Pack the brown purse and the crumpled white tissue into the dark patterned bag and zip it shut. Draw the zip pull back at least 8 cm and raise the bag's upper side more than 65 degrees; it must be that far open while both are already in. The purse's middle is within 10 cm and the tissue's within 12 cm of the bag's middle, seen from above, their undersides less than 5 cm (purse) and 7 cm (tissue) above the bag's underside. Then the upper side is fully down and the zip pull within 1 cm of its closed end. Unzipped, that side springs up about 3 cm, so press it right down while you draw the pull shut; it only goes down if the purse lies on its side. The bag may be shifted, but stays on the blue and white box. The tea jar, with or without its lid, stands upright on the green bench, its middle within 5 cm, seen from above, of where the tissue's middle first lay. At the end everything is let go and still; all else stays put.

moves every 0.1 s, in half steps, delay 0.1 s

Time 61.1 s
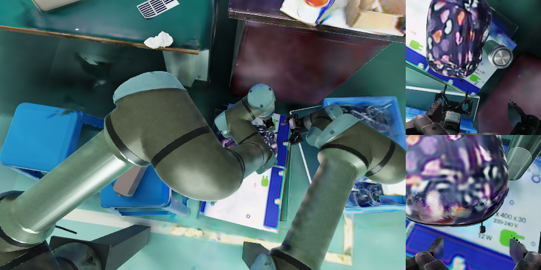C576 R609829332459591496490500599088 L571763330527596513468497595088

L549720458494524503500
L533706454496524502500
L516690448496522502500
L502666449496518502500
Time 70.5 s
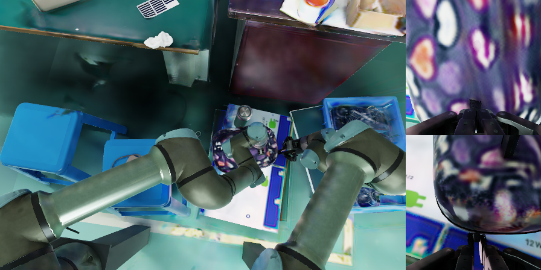C576 R607839309460591496490500599010 L578827315526597503490500600001

R503500494
R501500494
R501500494
R501500494
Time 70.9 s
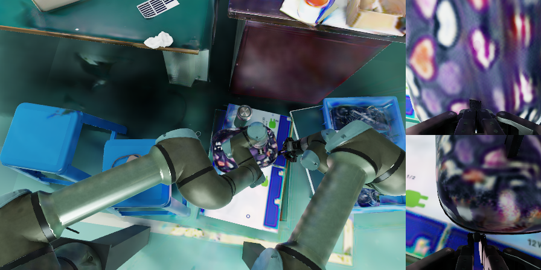C576 R607839308460591496490500599010 L578827315526597503490500600001

R501502496
R502502498
hold
hold
R498496498498502516540 L494490499500500500540
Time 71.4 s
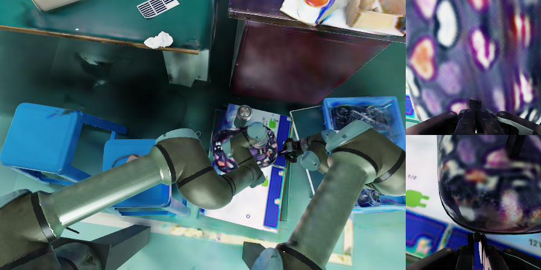C576 R607839307460591496490500599010 L578827315526597503490500600001

R494490499496502533540 L490480499500500500540
R488486499495502545540 L486470500500500500540
R483490496495502545540 L491464505502500498540
R477492497496502535540 L490464503502500498540
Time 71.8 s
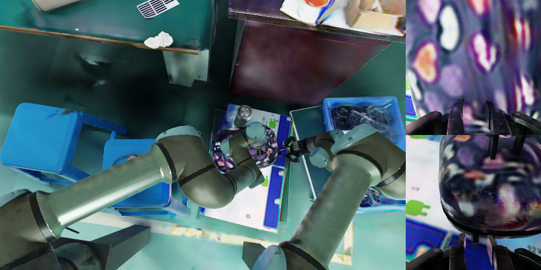C576 R606837308440580494491500600044 L575823315526597503490500600044

R472494499497502525540 L490464503502500498535
R466496500500500514532 L493462505500500500522
R464500502499500510519 L493462505500500500508
R464494502499500506508 L493460505
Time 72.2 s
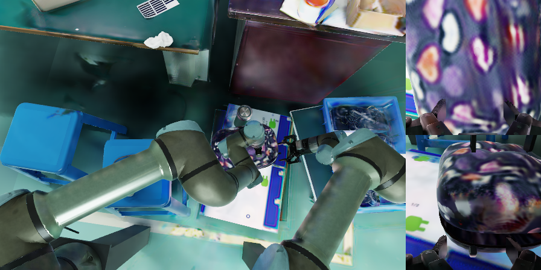C576 R602835308431572494492500600087 L573818315526597503490500600079

R465488506 L492460503
R461472511 L484438504
R460460519 L476420503
R448448522 L466396502
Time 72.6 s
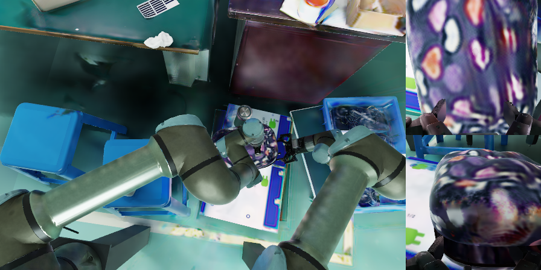C576 R595831310430571494492501600087 L569809315525597503490500600079

R442442523 L462388503
R441434515 L458376503
R444430507 L456372503
R445426499 L454366504
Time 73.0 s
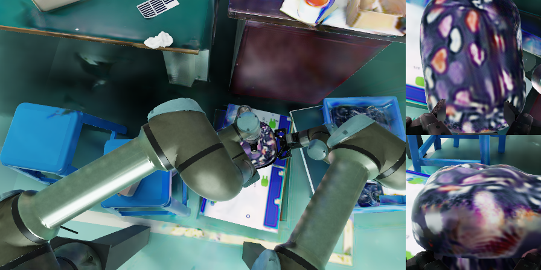C576 R585820313430571494492501600087 L561789314525597503490500600079

R443428497 L452368502
R441428495 L454368502
R439432495 L454372502
R435434494 L454376506
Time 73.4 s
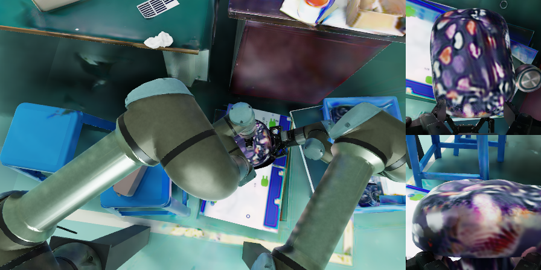C576 R575807312430571494492500600087 L552767314525597503490500600079

R433438494 L453380508
R431440494500500498500 L453386510
R429442495501500494500 L451392510
R427444493501500492500 L449396514
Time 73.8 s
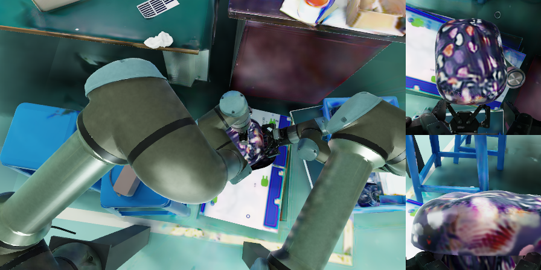C576 R563796311431572494492500600087 L542747315526597503490500600079

R427444493501500490500 L450400516
R431450492501500490500 L452410518498484498500
R437454494501500488500 L456420516496468500500
R451470496501500490500 L467442512496466500500
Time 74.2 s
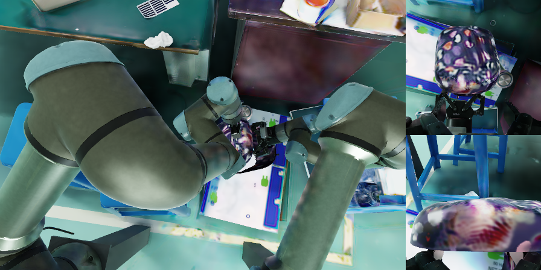C576 R550787310436577495492500600087 L533731318525597504482501598079

R464478498499500494500 L477458511498474500500
R471486497500500496500 L483470510498482500500
R473484497500500496500 L481468510498482500500
R471484495501500494500 L481468510498482500500
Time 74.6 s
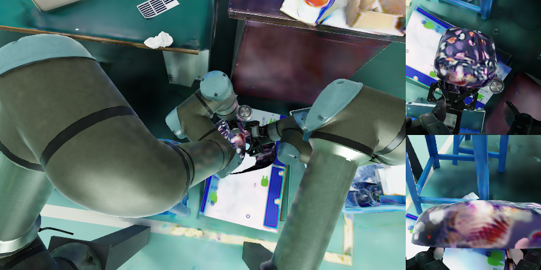C576 R544784310439579495492501600087 L529725319524597505468503595079

R471484497 L481468510498482500500
R471486497499500494500 L481470510498482500500
R471488497 L481470510498482500500
R471488497499500494500 L481470510498482500500
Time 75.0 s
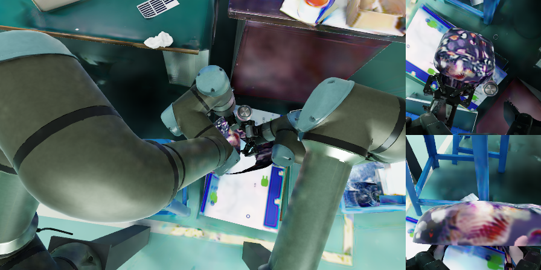C576 R539781310441581495492501600087 L526720321523597507458504591079

R469488496 L481468510498482500500
R469490498501500494500 L481470510500482500500
R469490496 L481470510500482500500
R469492498501500494500 L481472510498482500500
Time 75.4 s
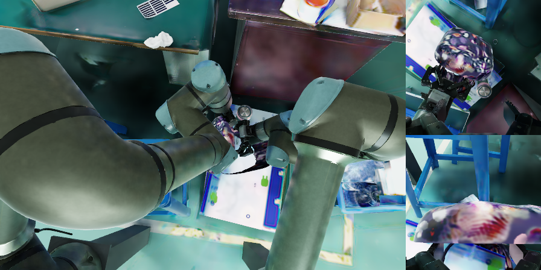C576 R534779309444583495492500600087 L522716322521597508448504585079

R469492496 L479470513498482500500
R469492498499500494500 L479472513498482500500
R469492496499500494500 L479470513498482500500
R469492498501500494500 L479470511498482500500
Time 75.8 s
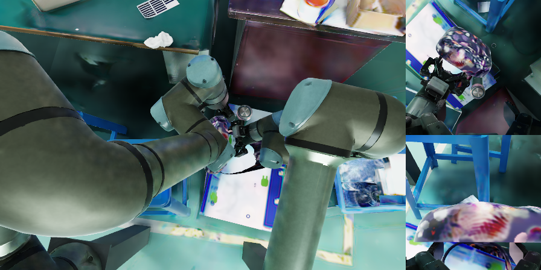C576 R529778309446584495492501600087 L519712324520598509440505580079

R469494496 L479472511498482500500
R469494498500498496500 L479472513498482500500
R467494496499498494500 L479472513498482500500
R482480498501500492500 L468458520498472500500
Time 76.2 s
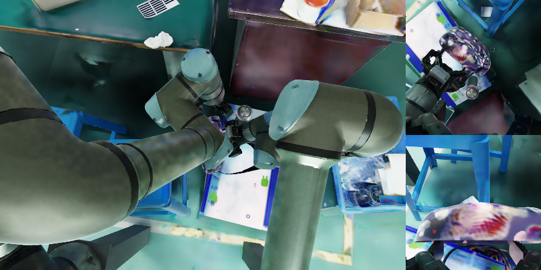C576 R523776308449586495491501600087 L515707326518598509430506571079

R498466500501500490500 L457444525496462500500
R527432503500500486500 L445434531494454501500
R541410503502498482500 L445434529494454501500
R528402501505484477500 L447434531496454500500
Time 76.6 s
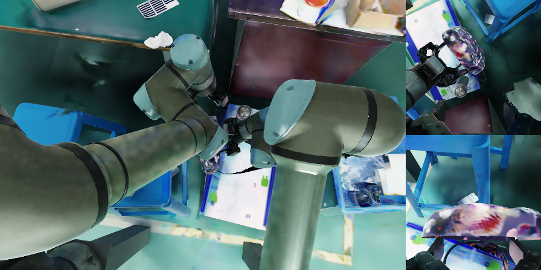C576 R526766308456590496491500600087 L506698330515598510415508551079

R504412500505472477500 L445432531496454500500
R477418497505462475500 L445432531494454501500
R473416495505462477500 L445432531494454501500
R469420496505464477500 L447434531494454503500
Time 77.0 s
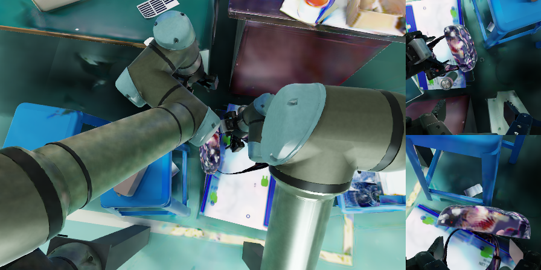C576 R524751308471595492472499596087 L496687335511599510403508525079

R473424495505466479500 L445432531496454502500
R483454496504480485500 L466454520498470500500
R494480499501490494500 L485476510500486498500
L500496502
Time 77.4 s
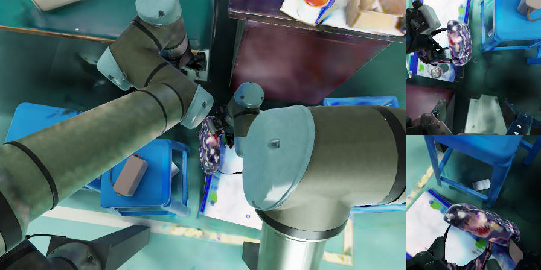C576 R521741308481598491458500591087 L490679339508599510400508505079

hold
hold
hold
hold
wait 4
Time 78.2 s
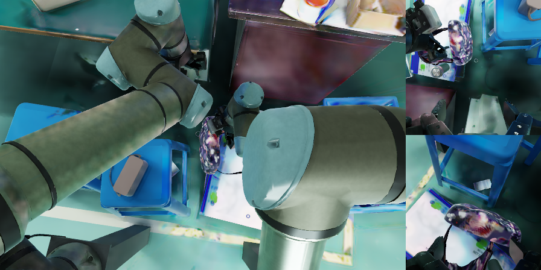C576 R521741308481598490458501591087 L490678339508599510400508504079

hold
L500500502
L499500506500506502500
L496498513500514504500
L491498521501524506500
L487498528501530506500
L486500534499536506500
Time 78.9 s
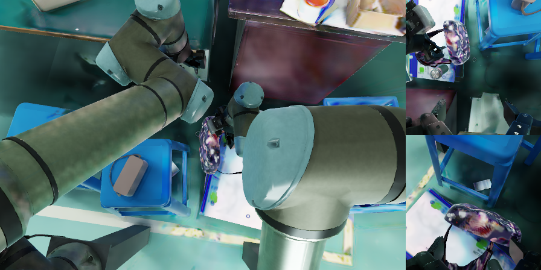C576 R521741308481598490458501591087 L488677342507599509402506517079

L483500538499540506500
L479498543499546508500
L475496545499550508500
L476496547499552508500
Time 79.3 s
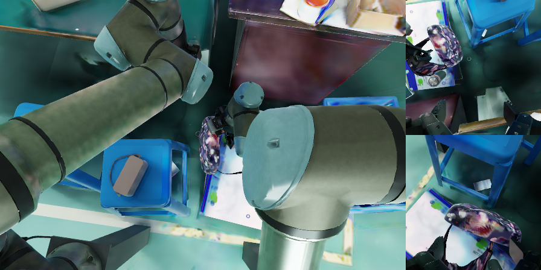C576 R521741308481598490458501591087 L485677349506600508408502539079

L472498548499554508500
L471498546497554506500
L467496546497554506500
L467496546497554506500
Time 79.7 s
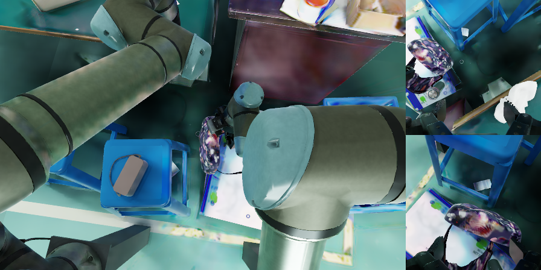C576 R521741308481598490458501591087 L480675358503600505429499571079

L469496542497552506500
L469498540497550504500
L470498536496544502500
L472500532496540502500
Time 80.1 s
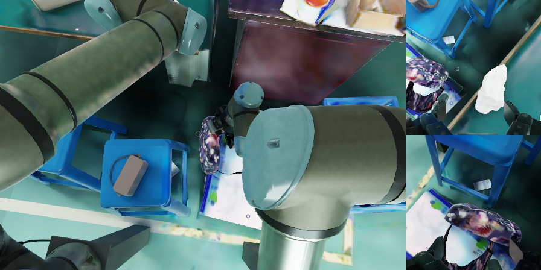C576 R521741308481598490458501591087 L474674366502600502455499589079

L475500525496534502500
L478500521496530502500
L484500516498522502500
L491502509498514502500
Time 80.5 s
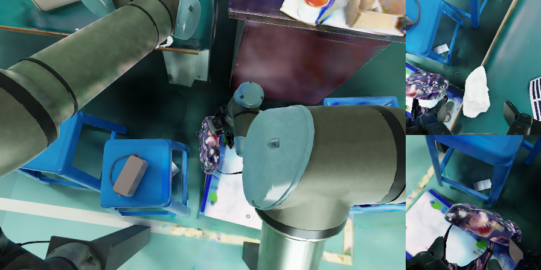C576 R521741308481598490458501591087 L470673370501600500473500596079

L497504504
hold
hold
hold
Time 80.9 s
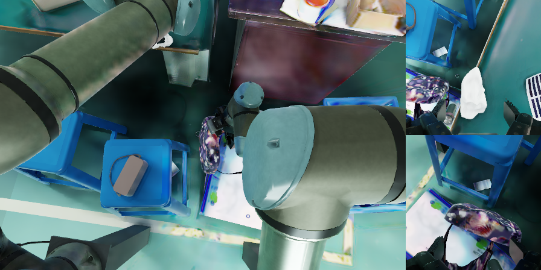C576 R521741308481598490458501591087 L470674370500600500475500597079

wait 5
R486500500502498500500
R449502494502488498500
R394502487503476494500
R342504473505462489500
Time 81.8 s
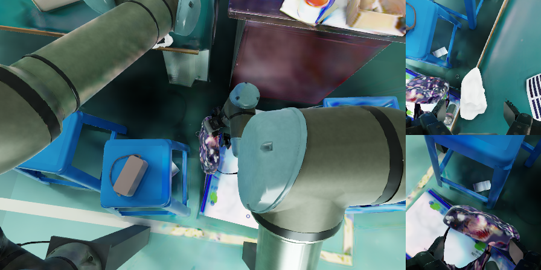C576 R513741307483598490452501588087 L469674370500600500475500597079

R301506454508454487500
R272506431511446489500
R261504407511444489500
R264500384511444491500
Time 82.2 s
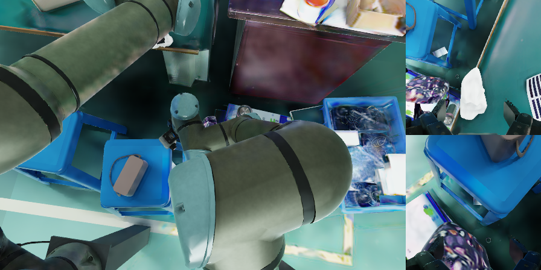C576 R475742296493599492427500569087 L469674370500600500475500597079

R282500370513448490500
R313498372511456493500
R357498389509466495500
R410498424506478497500
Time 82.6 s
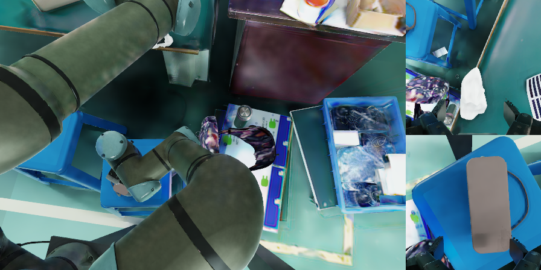C576 R439742274499600498411500545087 L469674370500600500475500597079

R461500462504490500500
R491500491
hold
hold
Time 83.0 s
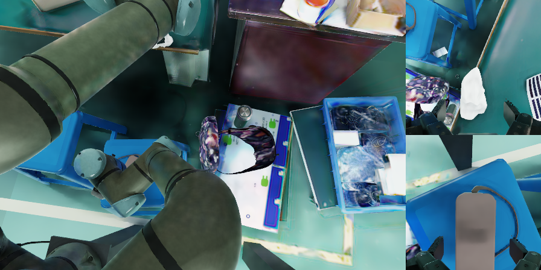C576 R435742270500600500409500541087 L470674370500600500475500597079

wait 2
R500510502 L498508498
R500520502 L496516499500504500500
R500522502 L496514499
R500520502 L496514499
R500520502 L496514499502502500500
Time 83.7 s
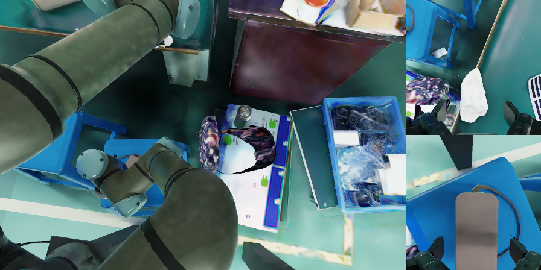C576 R435745270500600500409500541087 L469676370500600500477500597079

R500522502500500498500 L496518499
R500520500 L496516499
R498518500 L496514499
R500518498 L496514499
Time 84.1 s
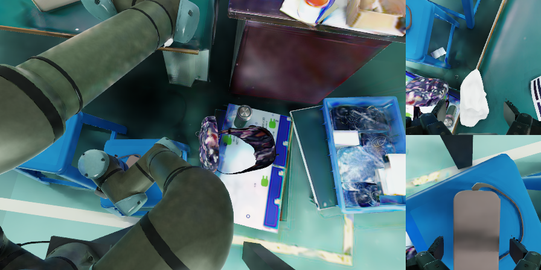C576 R435749270501600500409501541087 L469679370500600501478499598079

R498516500 L496512500
R500514500 L498512500
R498512500 L498512500
R500512500 L498510498
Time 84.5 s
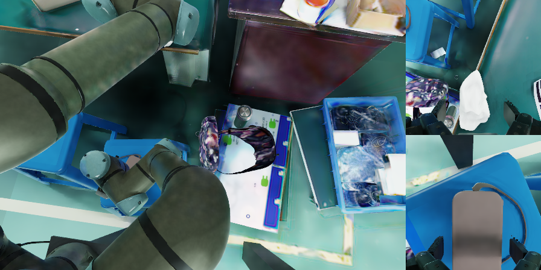C576 R435751270501600500409501541087 L469680370500600501478499598079

R498512500 L498510498
R500510500 L498508498
R498508500 L498508500
R500506500 L498506500
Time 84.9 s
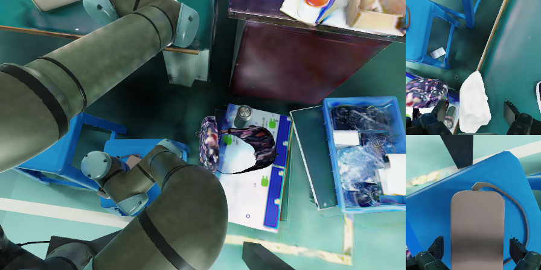C576 R435753270501600500409501541087 L469682370500600501478499598079

R500508500 L498506500
R500508500 L498506500
R500508500 L498506500
R498506500 L498506500
